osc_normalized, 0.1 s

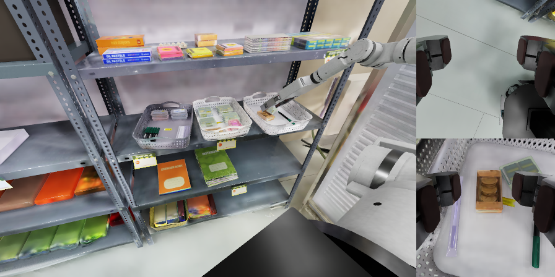R 602 -783 83, 67 -5 -74, -11 -99 -3, 83. L 451 435 -68, 28 -2 -96, 1 -100 3, 102. Base. Head -33 38. Camera 46 -33 545, 67 -42 -61, -54 -84 -1

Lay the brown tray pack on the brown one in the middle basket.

[0.021, -0.007, -0.026, 0.000, 0.000, 0.000, -0.63, 0.000, 0.000, 0.000, 0.000, 0.000, 0.000, -1.00, 0.000, 0.000, 0.000, 0.000, 0.000]
